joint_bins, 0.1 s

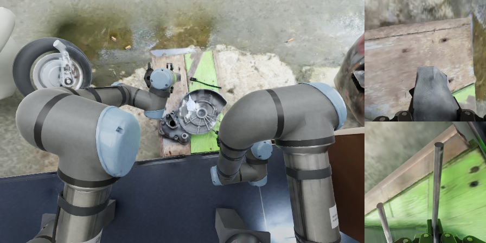R joints -78 -172 -125 46 111 135, 417 -250 209, 23 41 -88, -87 49 1, 7. L joints -105 -160 -88 -2 94 -106, 681 7 268, 35 -2 -93, 93 3 35, 46. Camera 342 -102 1192, 13 4 -99, 6 -100 -4

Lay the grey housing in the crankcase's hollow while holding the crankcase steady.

128 128 128 128 128 128 0 128 128 128 128 128 128 16
